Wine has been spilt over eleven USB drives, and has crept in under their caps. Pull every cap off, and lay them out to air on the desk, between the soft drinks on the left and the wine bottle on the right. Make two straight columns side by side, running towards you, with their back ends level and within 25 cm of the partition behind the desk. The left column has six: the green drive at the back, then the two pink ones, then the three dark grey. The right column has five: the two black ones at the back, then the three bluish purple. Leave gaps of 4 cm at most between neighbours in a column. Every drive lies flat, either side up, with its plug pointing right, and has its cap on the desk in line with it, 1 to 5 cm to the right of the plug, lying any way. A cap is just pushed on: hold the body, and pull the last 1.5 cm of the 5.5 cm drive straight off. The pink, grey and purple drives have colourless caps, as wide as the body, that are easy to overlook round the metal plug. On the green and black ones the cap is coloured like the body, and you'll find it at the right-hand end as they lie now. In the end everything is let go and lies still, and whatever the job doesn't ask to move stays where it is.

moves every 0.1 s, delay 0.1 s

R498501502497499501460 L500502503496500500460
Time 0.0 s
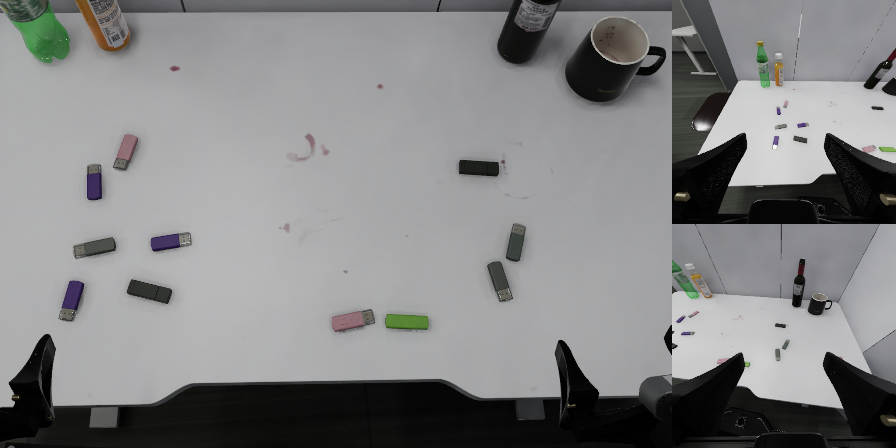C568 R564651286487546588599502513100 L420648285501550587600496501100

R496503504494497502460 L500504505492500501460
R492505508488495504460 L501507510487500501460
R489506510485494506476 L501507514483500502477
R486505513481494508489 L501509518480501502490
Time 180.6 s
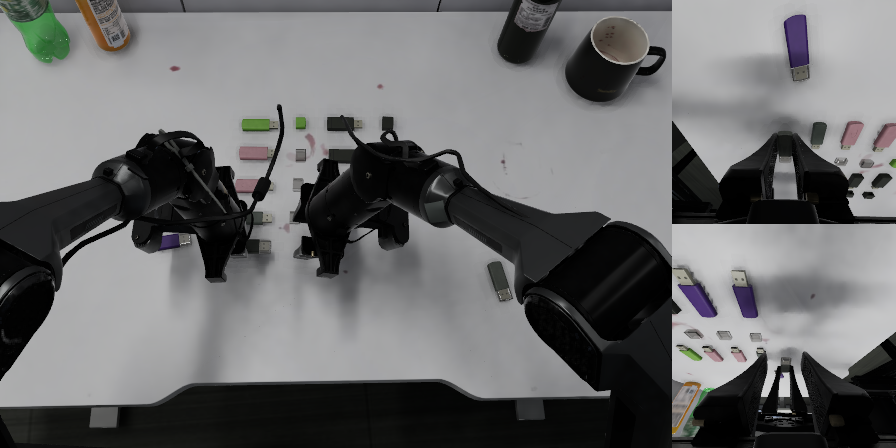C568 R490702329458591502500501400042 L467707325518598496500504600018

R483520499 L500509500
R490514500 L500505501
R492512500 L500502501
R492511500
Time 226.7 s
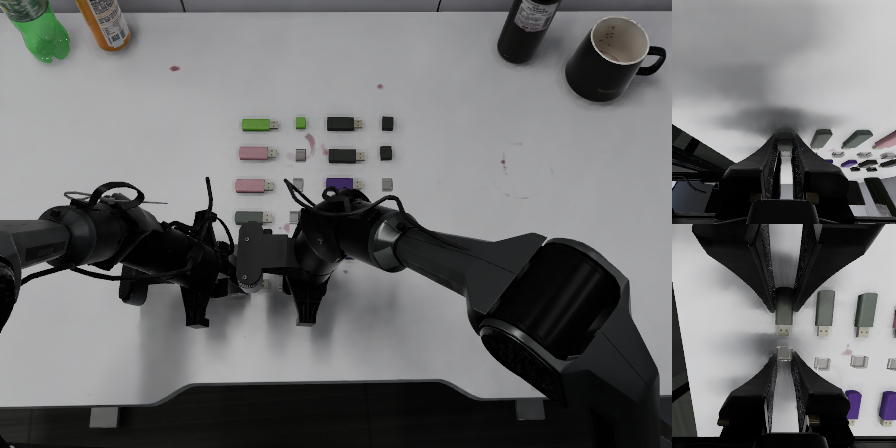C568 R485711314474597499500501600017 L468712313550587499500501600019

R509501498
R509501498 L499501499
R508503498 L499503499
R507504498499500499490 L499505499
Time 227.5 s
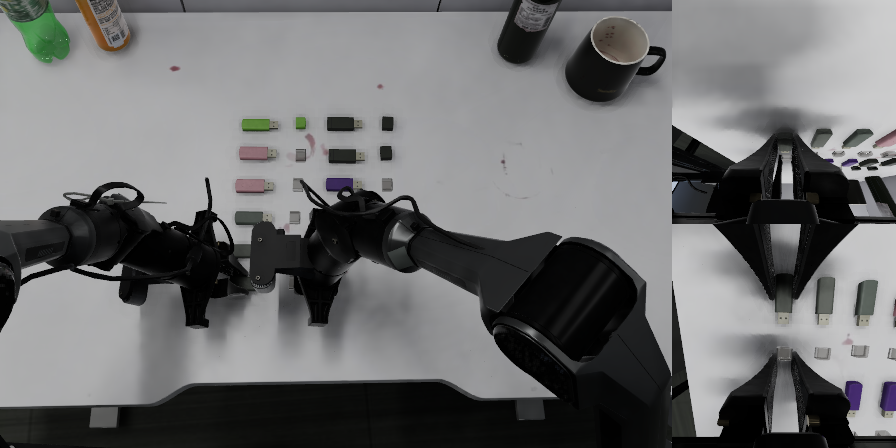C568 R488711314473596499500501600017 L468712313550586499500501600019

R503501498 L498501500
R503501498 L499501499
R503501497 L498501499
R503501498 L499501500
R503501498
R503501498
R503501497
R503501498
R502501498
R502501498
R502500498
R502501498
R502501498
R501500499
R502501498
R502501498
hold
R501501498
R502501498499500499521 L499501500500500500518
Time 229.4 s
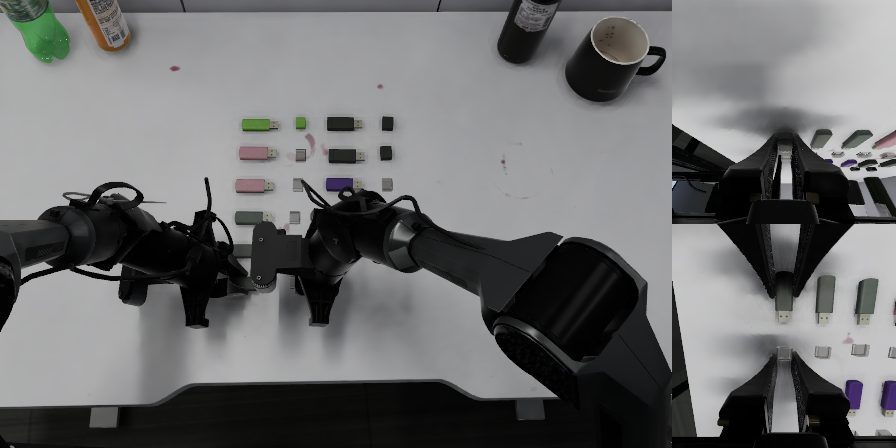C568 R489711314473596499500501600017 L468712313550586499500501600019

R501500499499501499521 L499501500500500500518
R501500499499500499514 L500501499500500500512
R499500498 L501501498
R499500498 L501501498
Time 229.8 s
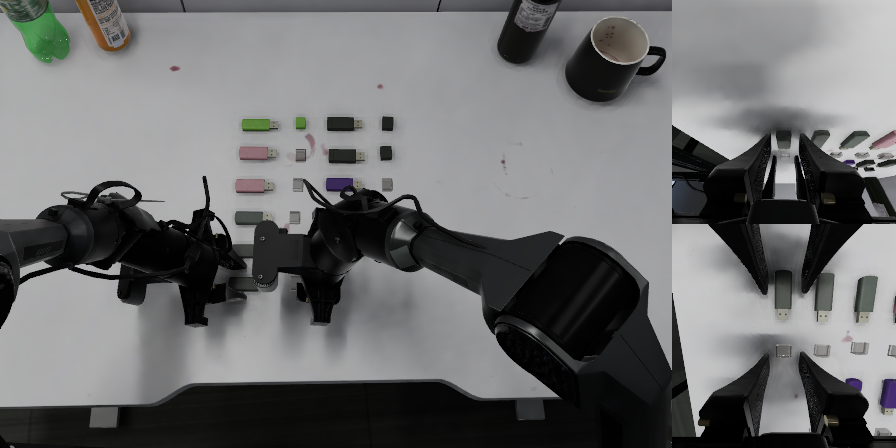C568 R489711314474596499501501600036 L468712314550586500499501600035

R499500498 L501501498
R499500498 L501501498
R502487498 L498488498
R504474498 L496475498499500499500
R512466500500502500500 L489465500502502499500
R518460505502506501500 L484459503506504499500
R527465508503509500500 L478463508510506499500
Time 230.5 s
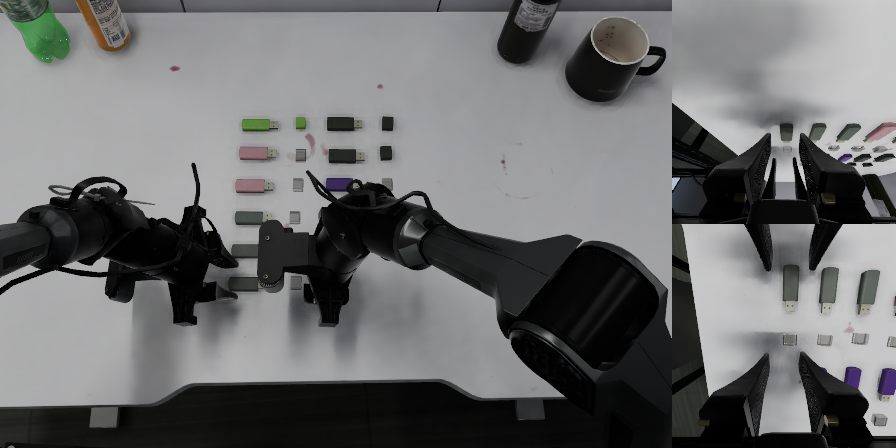C568 R493706313476597497500503600036 L464706313549587499501501600036

R535474508502511499500 L474468510513508500500
R530482507502509499500 L478476508512508500500
R532484507502510499500 L478478507513509500500
R534483507502512499500 L476478507514509501500
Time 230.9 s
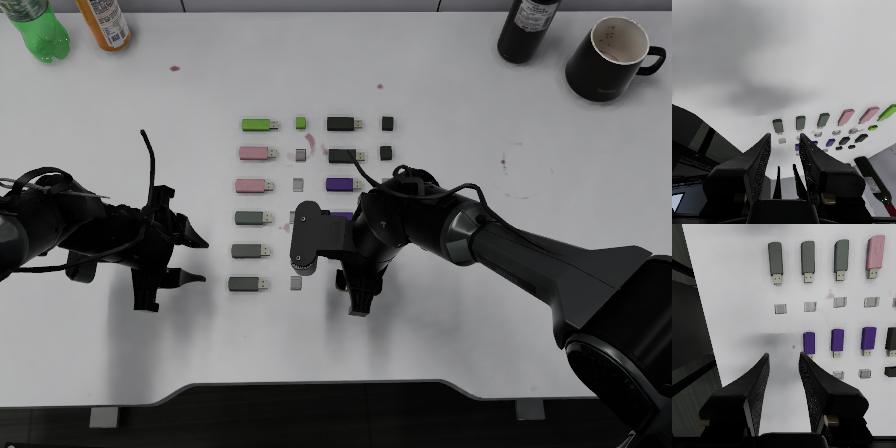C568 R503700315479598500510502599036 L455698317549587507507488599036

R535483507503512499500 L475478507515510501500
R536483508503513499500 L475479507515510503500
R538483508504514499500 L475480506514510503500
R536483508504514500500 L477480506513509503500
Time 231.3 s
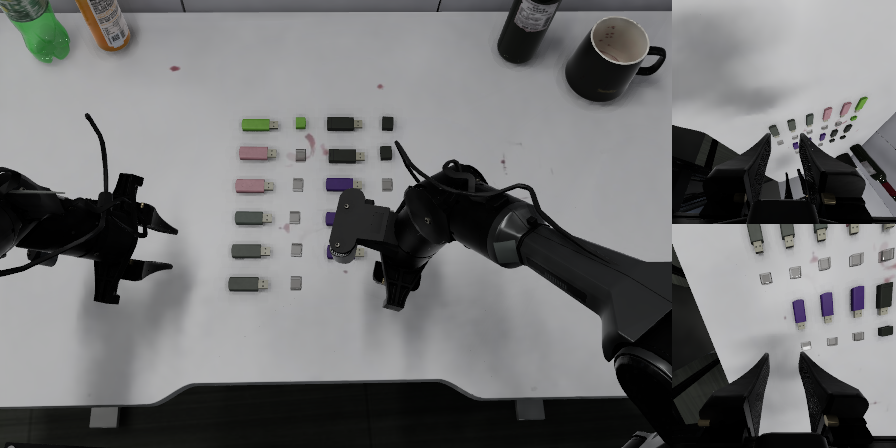C568 R516696316482598504523500597036 L446693320547587515517474595036

R537483508504514500500 L482483505511508503500
R538483508504515500500 L487484504510507503500
R536484508504514500500 L490486504509506502500
R532485507505513500500 L495488503506504501500
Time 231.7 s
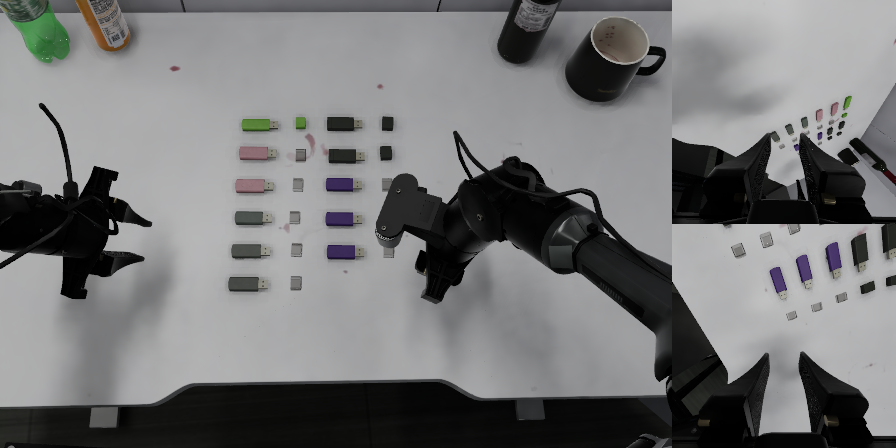C568 R529692318485599509538498592036 L439689322545587521525466591036

R527487507505512500500 L499490502504503500500
R522488506504510500500 L502492502503502499500
R518489506504509501500 L502492502503501499500
R514490505504507501500 L502492502
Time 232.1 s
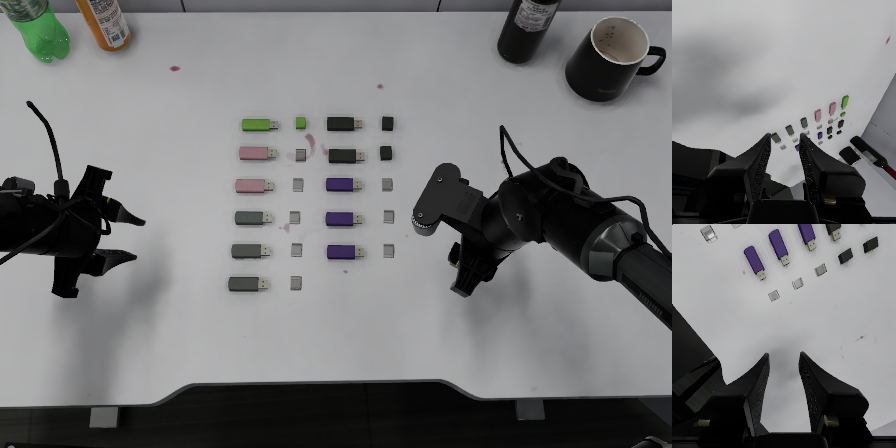C568 R538690320488599513549495587036 L438689322544587522527464589036

R508492504503505501500 L502492502
R506492504503504501500 L502492502
R506492504503504501500 L503492502
R507492505503504501500 L503492502
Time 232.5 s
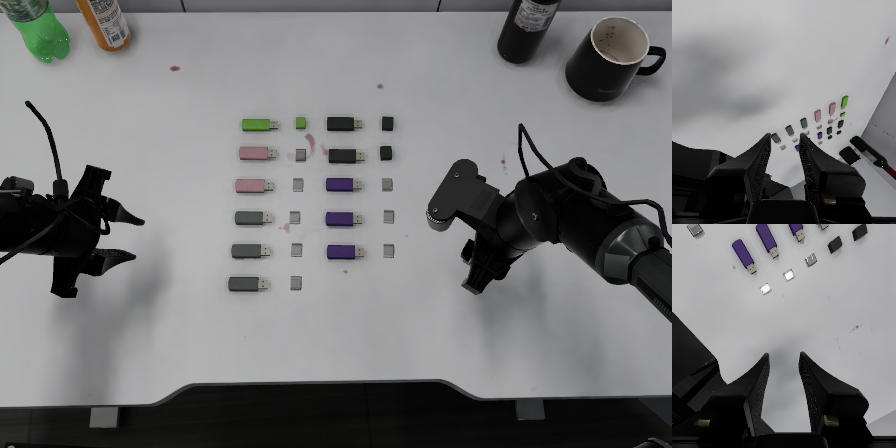C568 R542689320489598514553494584036 L437689322544587522527464589036

R508492505503504501500 L503492502
R508492504503504501500 L503492502
R506492504504504501500 L503492502
R503493503503503501500 L503492502
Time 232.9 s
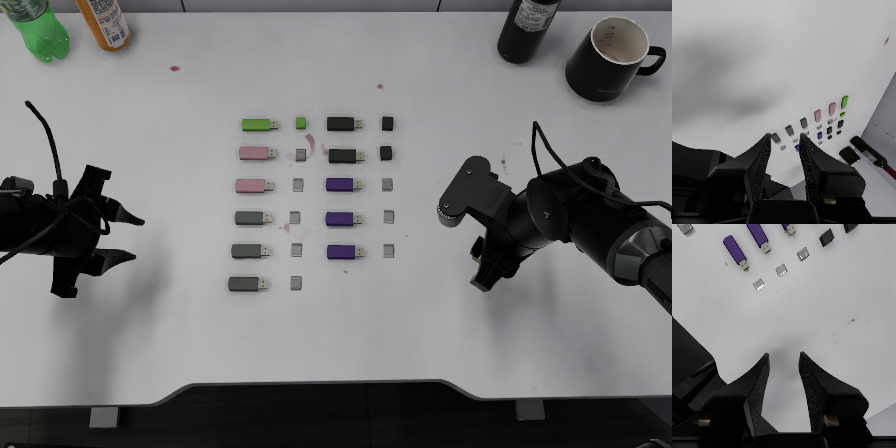C568 R545688321490598515556493582036 L437688322544587522527464589036

R500493504503502501500 L503493502
R499494504 L502495502
R499494504503501501500 L502497502
R499493504503501501500 L501497502
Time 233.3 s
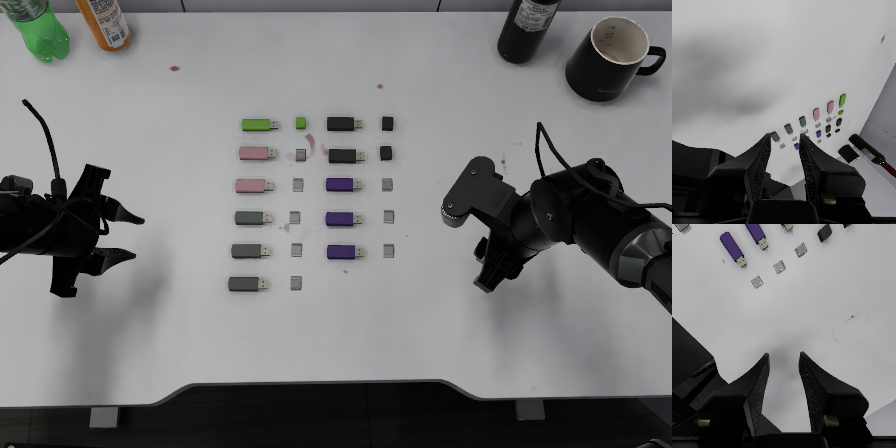C568 R546688321491598515557493582036 L438687322545587523527463589036

R498493504503501501500 L501497502
R498494503503501501500 L501498502
R498494504503501501500 L501498502
R498494503503501502500 L501498502
R497493503503500502500 L501498502
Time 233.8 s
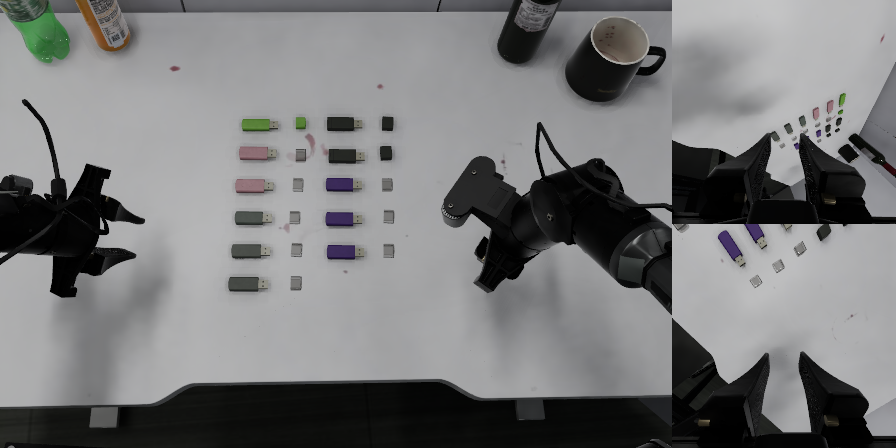C568 R546688321492598515557492582036 L438687322545586523527462588036

R497493504503500502500 L501498502
R497493504503501502500 L501498502
R497494504503501502500 L501498502
R497493504503501502500 L501498502
R497493504503500502500 L501498502
R497494504503500502500 L501498502
R497494504503500502500 L500498502
R497493504503501502500
R497493504503501502500
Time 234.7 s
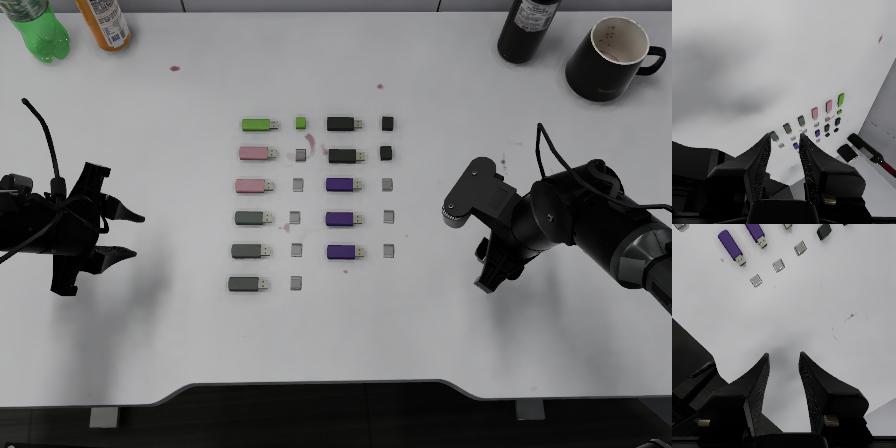C568 R546688320492598515557492582036 L438687322545586523527462588036

R497494504503501501500
R497494504503500502500
R497493504503500502500
R497493504503500502500
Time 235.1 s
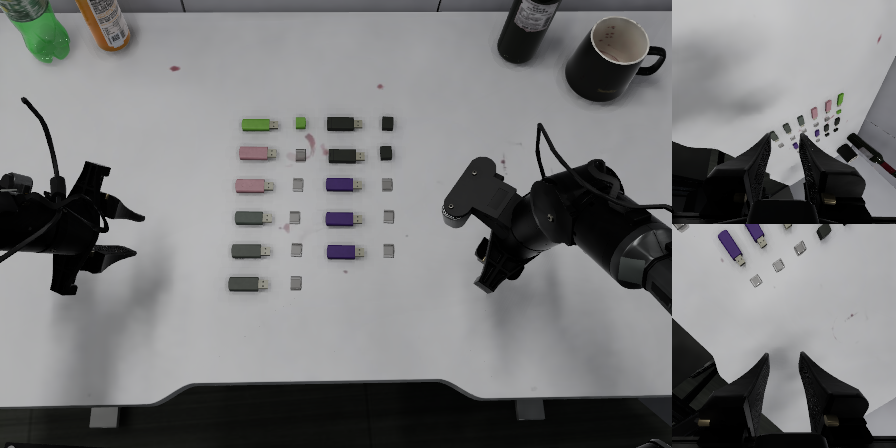C568 R546688320492598515558492581036 L438687322545586524527462588036

done
